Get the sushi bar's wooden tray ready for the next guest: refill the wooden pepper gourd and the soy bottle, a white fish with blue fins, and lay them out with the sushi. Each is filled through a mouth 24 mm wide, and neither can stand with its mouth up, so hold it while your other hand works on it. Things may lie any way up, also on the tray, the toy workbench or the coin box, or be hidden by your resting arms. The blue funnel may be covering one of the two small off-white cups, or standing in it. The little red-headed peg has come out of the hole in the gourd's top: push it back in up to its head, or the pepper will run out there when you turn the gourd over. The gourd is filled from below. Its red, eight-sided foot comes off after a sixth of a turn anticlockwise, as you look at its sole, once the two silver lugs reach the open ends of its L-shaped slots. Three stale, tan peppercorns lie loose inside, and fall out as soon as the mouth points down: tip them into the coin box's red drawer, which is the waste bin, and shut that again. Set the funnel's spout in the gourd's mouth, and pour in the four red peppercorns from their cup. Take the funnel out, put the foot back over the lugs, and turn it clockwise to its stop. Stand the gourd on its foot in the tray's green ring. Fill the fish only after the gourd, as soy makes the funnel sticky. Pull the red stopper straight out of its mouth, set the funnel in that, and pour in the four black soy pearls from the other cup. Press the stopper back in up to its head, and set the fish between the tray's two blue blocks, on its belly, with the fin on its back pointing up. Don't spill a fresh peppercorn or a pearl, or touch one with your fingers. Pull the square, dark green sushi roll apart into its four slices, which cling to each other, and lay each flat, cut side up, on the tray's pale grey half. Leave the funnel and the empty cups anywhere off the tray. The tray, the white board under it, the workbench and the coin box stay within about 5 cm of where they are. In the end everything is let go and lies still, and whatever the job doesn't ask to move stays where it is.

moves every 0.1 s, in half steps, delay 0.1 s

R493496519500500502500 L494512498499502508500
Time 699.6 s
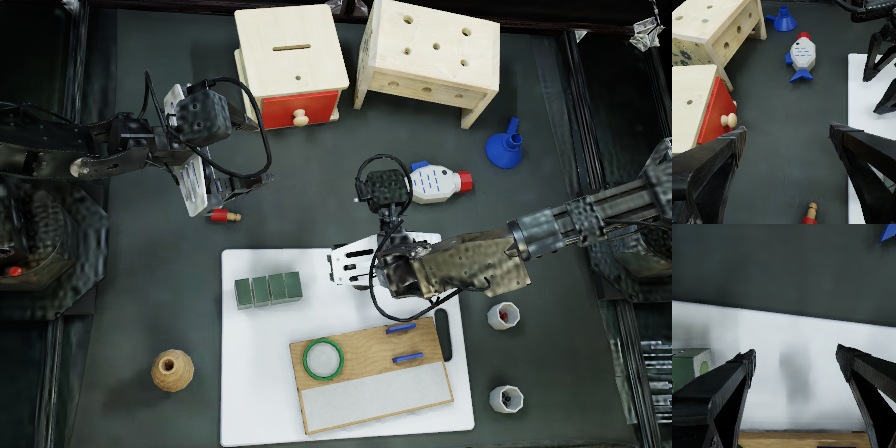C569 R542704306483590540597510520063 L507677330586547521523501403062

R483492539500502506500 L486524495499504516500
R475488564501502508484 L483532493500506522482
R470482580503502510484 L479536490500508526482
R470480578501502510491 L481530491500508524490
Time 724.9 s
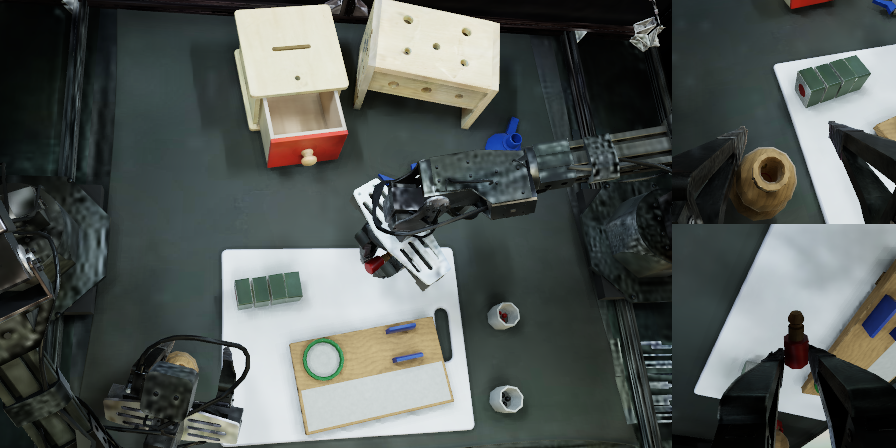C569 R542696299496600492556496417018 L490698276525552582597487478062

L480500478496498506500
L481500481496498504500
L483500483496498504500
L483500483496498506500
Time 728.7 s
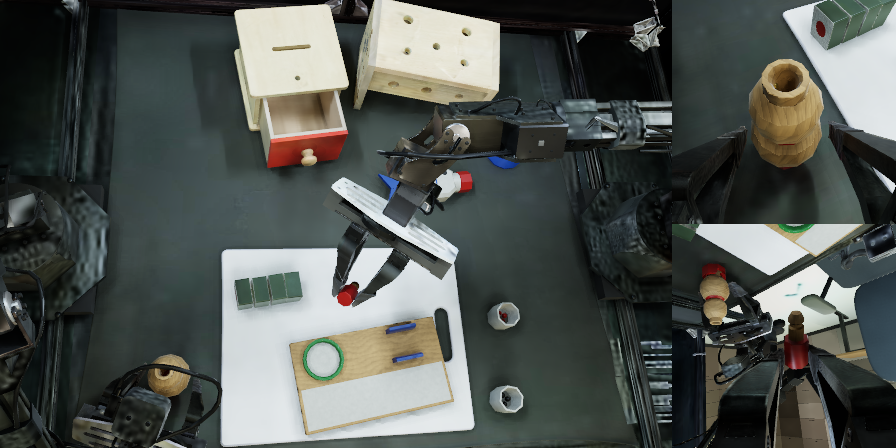C569 R527661281466575443581493442018 L482710267529558576595494468062

R477480484481490513490
R486500499485494511490 L500500502498498500478
R501526514492498503490 L500500500500500500478
R506544521 L500500500500500500488
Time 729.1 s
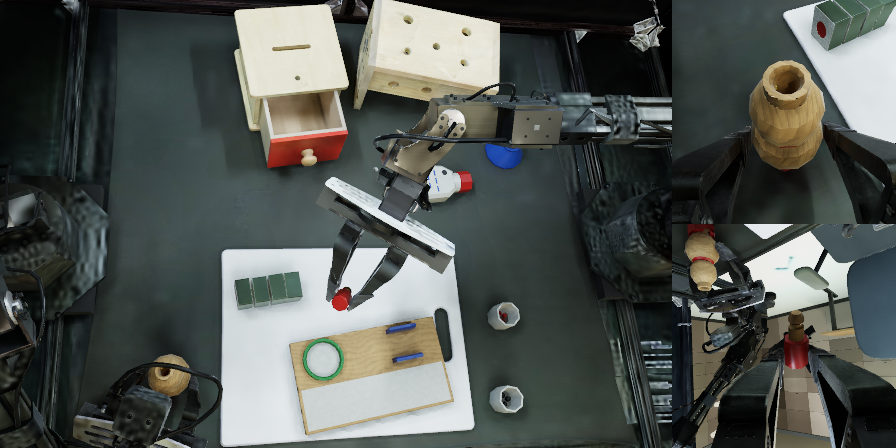C569 R526657280463567435585495447018 L482710268529558576595494468052

R509542519 L500500500500500500489
R507528511 L500500500500500500489
R504516506 L500500500500500500489
R500508502
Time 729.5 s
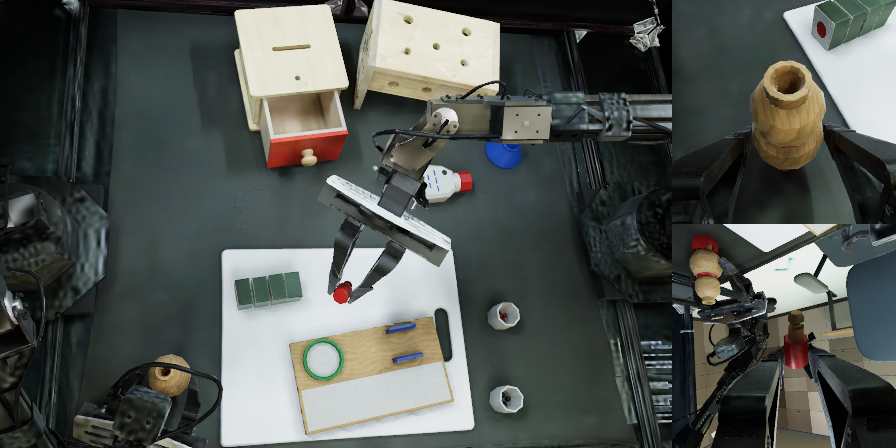C569 R527662282464566435585494447018 L482710268529558576595494468052

R500508502
R502508502 L500472500
R502508500 L500444502
R500506502 L521438512504498494490
R500504502 L543448521509496491490
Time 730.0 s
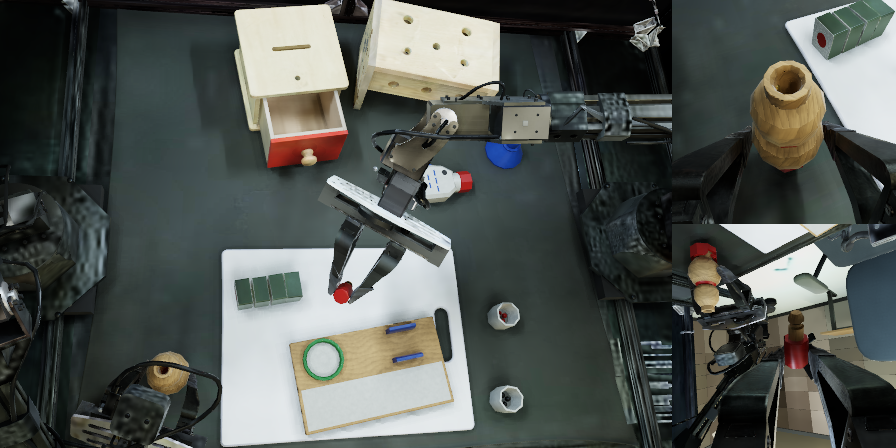C569 R527662282464566434584494447018 L482706269529556577595494469052

R500504502 L560460531513496487490
R500504500 L570460535515498485490
L572462536519500483490
L552472524513500489490
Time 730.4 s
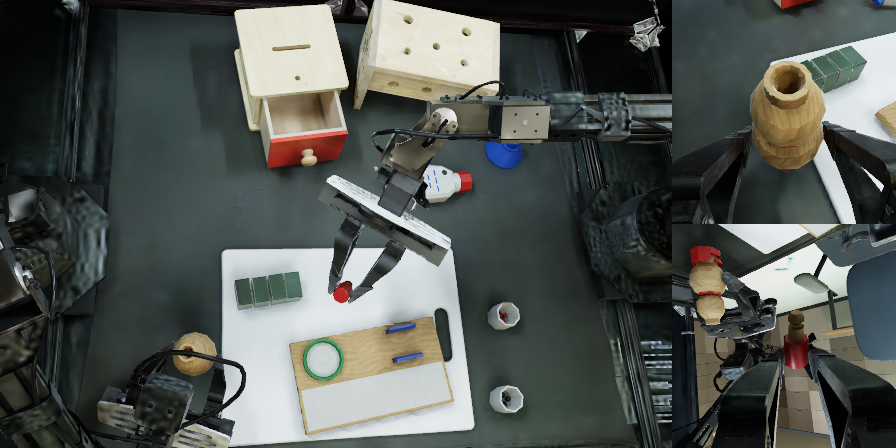C569 R527662283464566434584493447018 L492699275531547582595489470052

L550478524517502489490
L560478527519504487490
L572476536523504486490
L554480526517502491490
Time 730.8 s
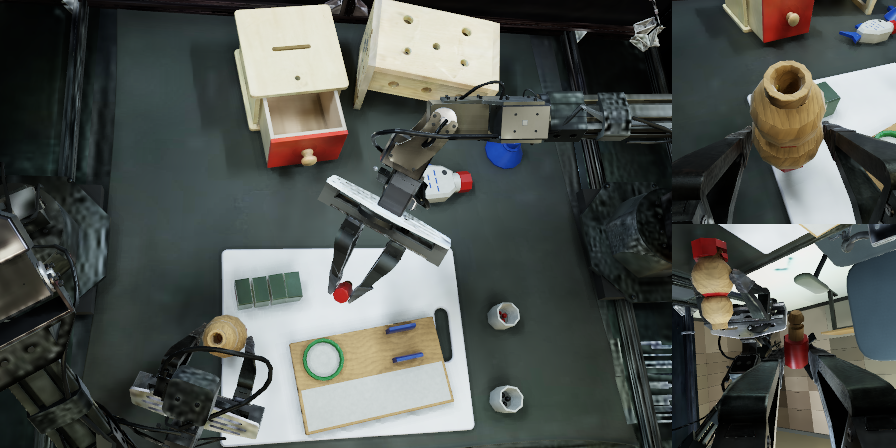C569 R527662283464566434584493447018 L501694281535535587594486468052

L556484524517504491490
L564484527521508490490
L574482534525508490490
L554484526519506493490
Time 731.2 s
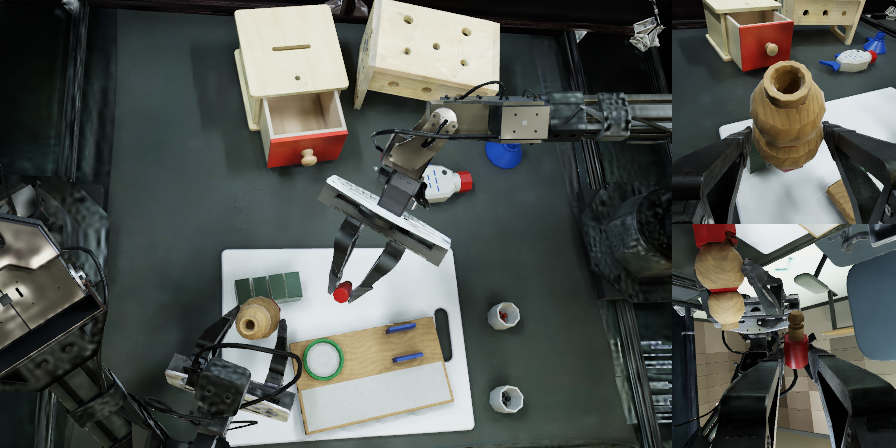C569 R527663283464566434584493447018 L512692287539523589592484463052

L556486524517508493490
L566488525519510491490
L576488532521512492490
L558488524514508495490
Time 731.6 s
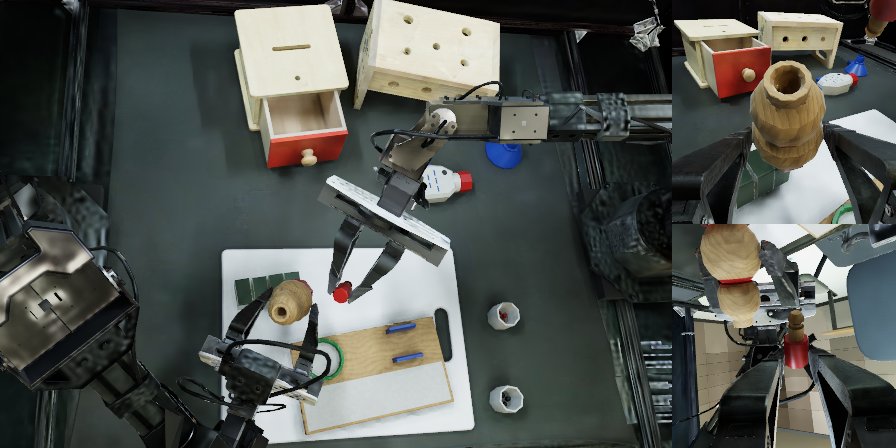C569 R527663283464566434584493447018 L522690292544510589589485457052

L556490522512510495490
L559492521512512495490
L558492522512512497490
L554492524510510497490
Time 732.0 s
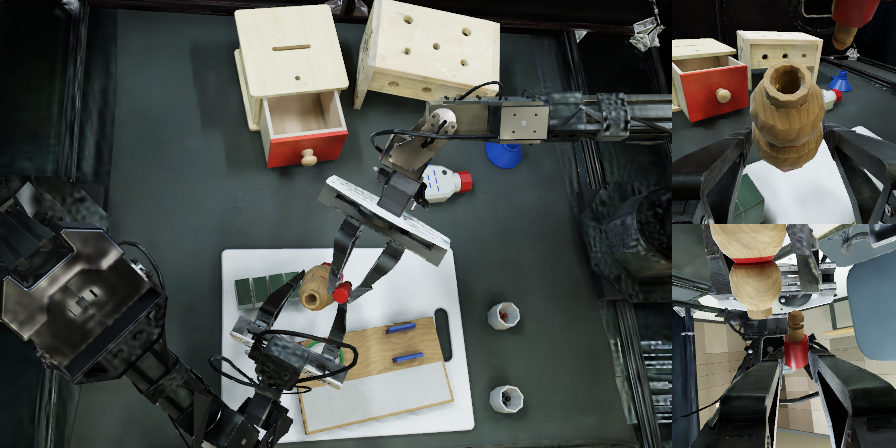C569 R527663283464566434584493447018 L531689297550502587586487451052

L541492515508508497490
L535492509506508496490
L530492504504506498490
L528492506502504498490
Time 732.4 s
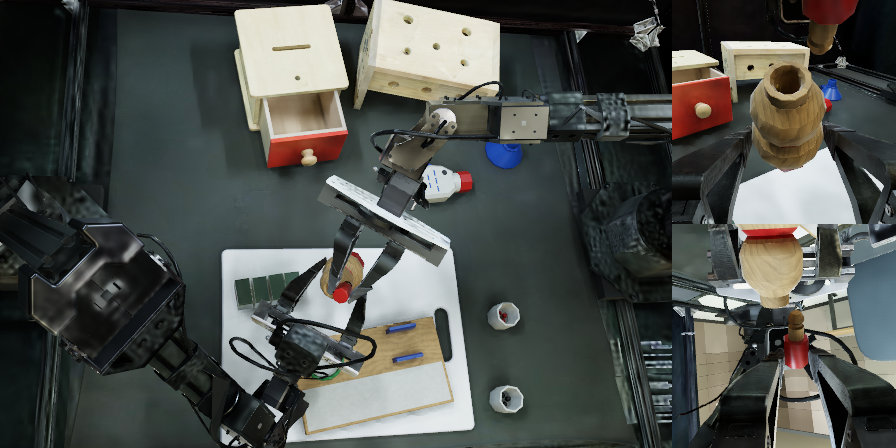C569 R527663283464566434584493447018 L538689300553497584584489447052

L524494506502504498490
L522494506
L520494504502504498490
L520492504
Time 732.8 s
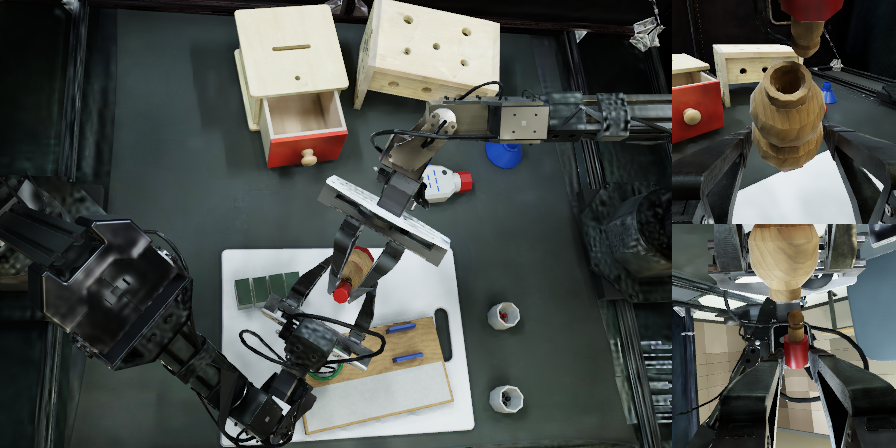C569 R527663283464566434584493447018 L541689302555496583583489445052

L518494501502504498490
L512492499
L508494497
L506494496
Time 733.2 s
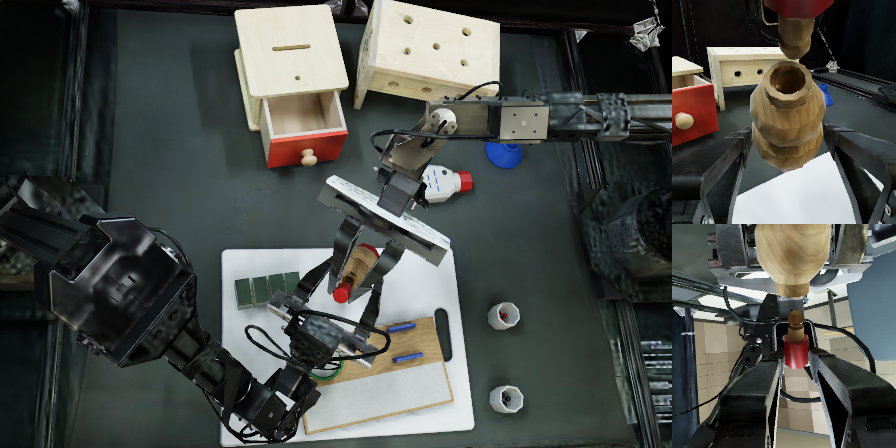C569 R527663283464566434584493447018 L543688302556495582582489443052

L506494496
L504494496
L504496498
L502496498
hold
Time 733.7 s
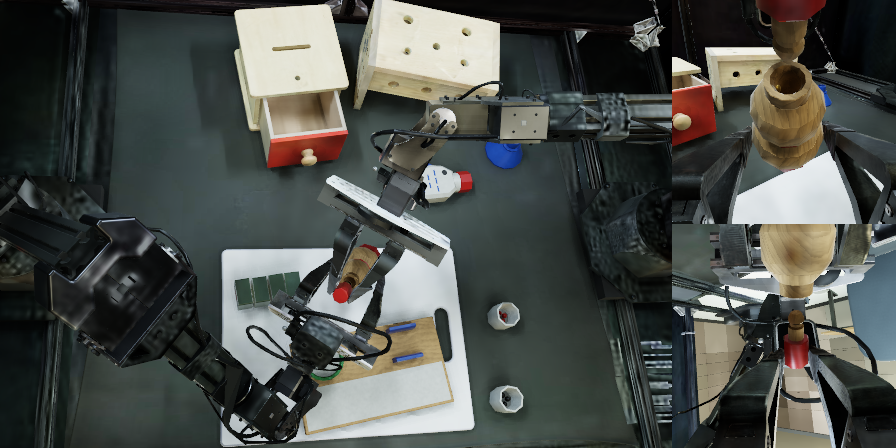C569 R527663283464566434584493447018 L543688302557494582581489443052

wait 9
R502504502498502498490
R504508504
R506510506
R507512509498502498490
R507512511
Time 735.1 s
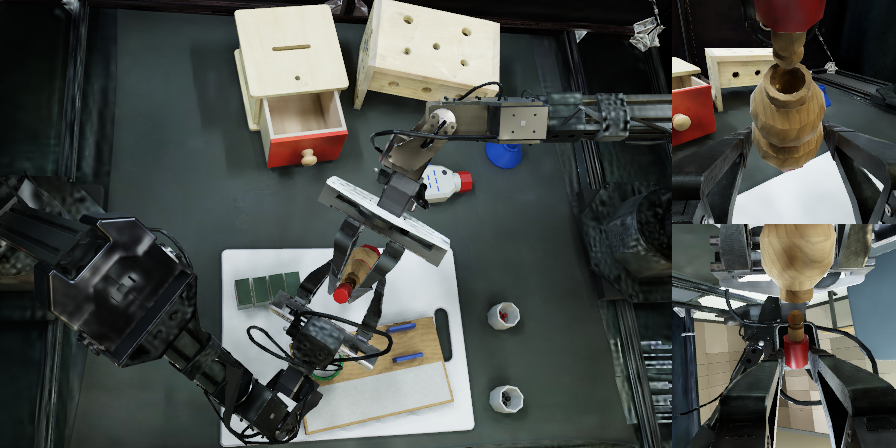C569 R527663283464566434584492446018 L543688302557494582581489443052

R507510511
R506506506
R504502504
R504498504
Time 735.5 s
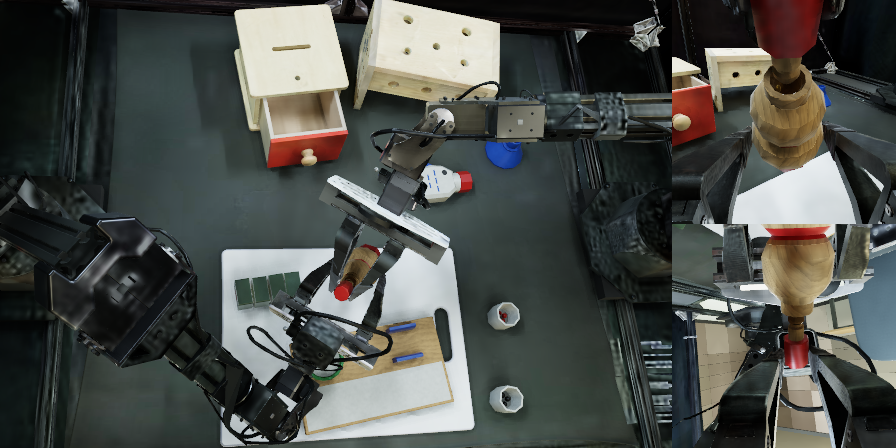C569 R527665284464566434584492446018 L543688302557494582582489443052

R504500502
R504500504
R504500504
R504500502
R502498504
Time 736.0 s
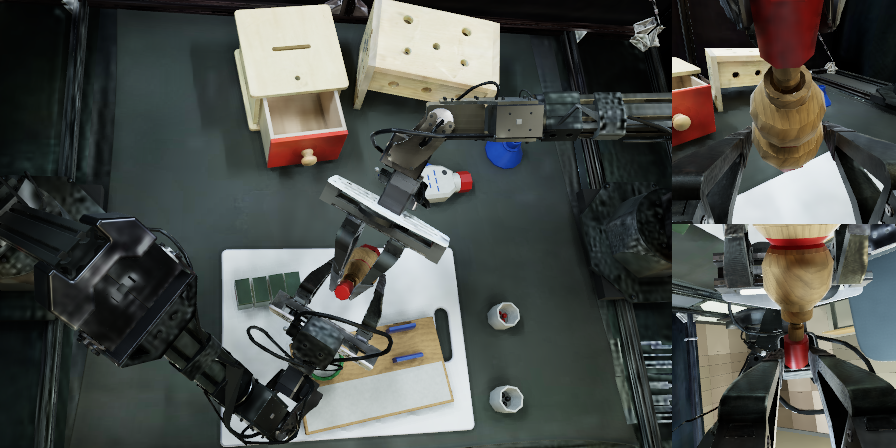C569 R528666284464566434584491446018 L543688302557494582582489443052

R502498504
R502498502
R504500504
R504500504
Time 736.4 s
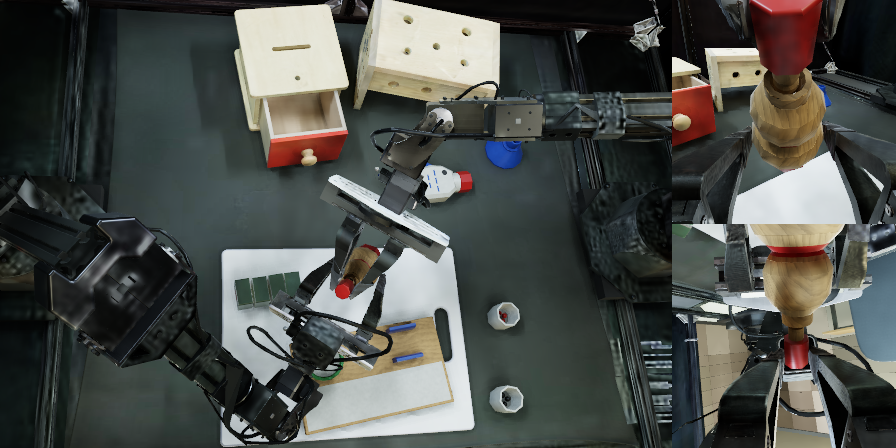C569 R528667285464566434584491446018 L543688302557494582582489443052

R507506509
R508506507
R506504506
R506504506
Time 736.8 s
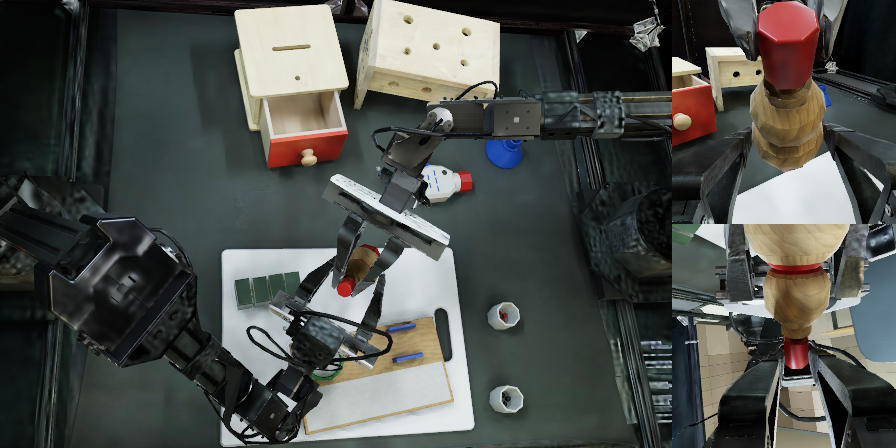C569 R529668286464566434584491446018 L543688302556495582582489443052

R508508507
R506506506
R506504506
R505506508
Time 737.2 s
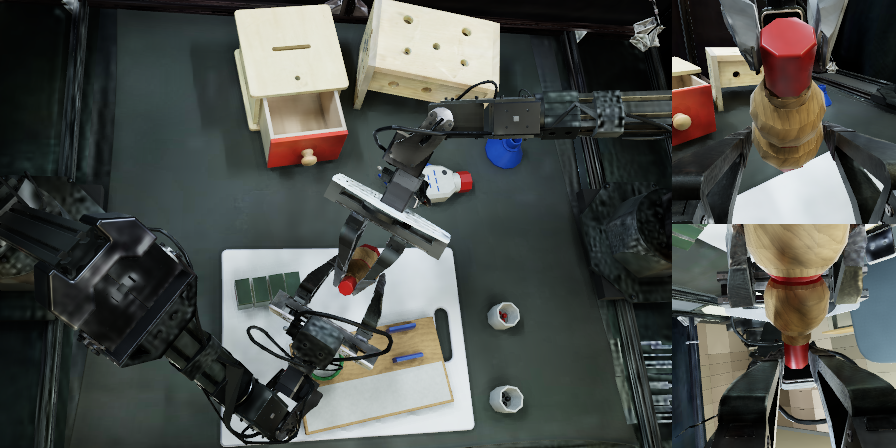C569 R530669286464565434584491446018 L543688302556495582582489443052

R505508508
R506506506
R506506504
R506508506
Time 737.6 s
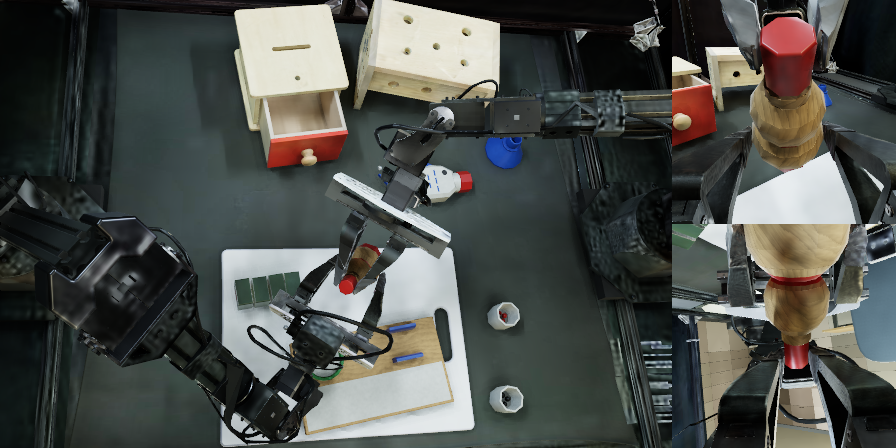C569 R530669287463565433584492446018 L543688302556495582582489443052

R506506506
R506508506
R504508504
R504506506
R504508504
R502506504
R502506502
R502506504
R502506502
R502504502
R502506504
R502506502
R502506502
R502504504
R502506502
R502506502502500498522
R502504502500500498522
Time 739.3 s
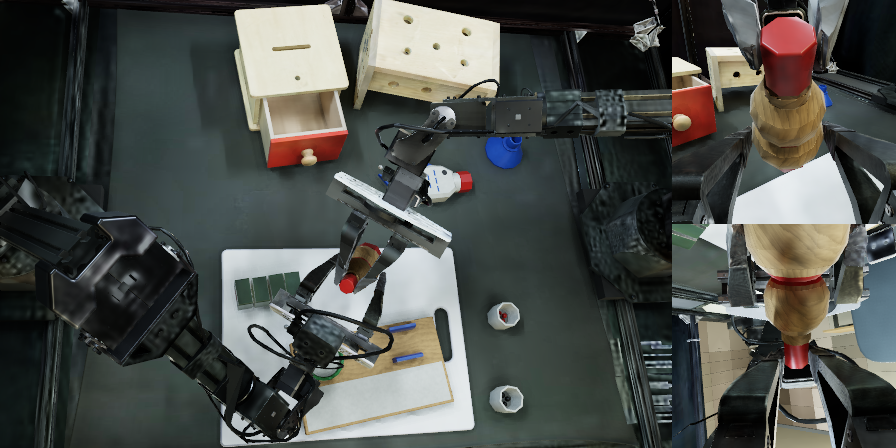C569 R530670287463566434584492446020 L543688303556494582582489443052

R500500502500502500516
R497492492 L503504512
R497494490 L505502514
R497492492 L503504514
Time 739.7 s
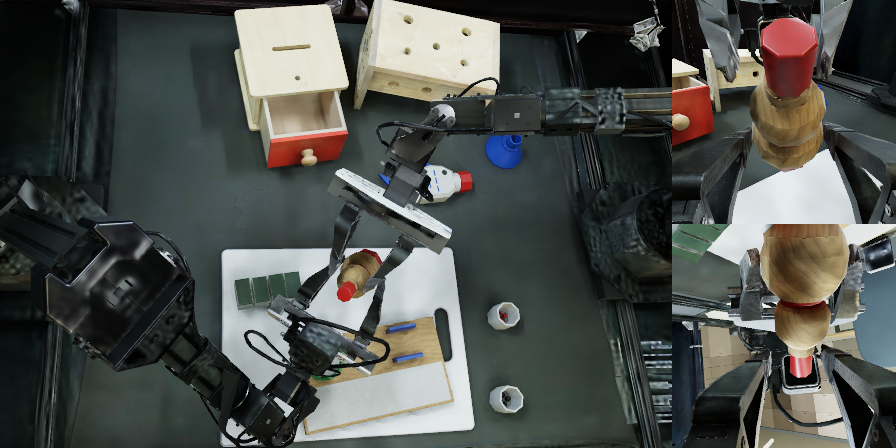C569 R531671289464567435583492445038 L543687300558494582581489442052

R499494492 L501502510
R501496492 L502500504
R500496494
R500496494
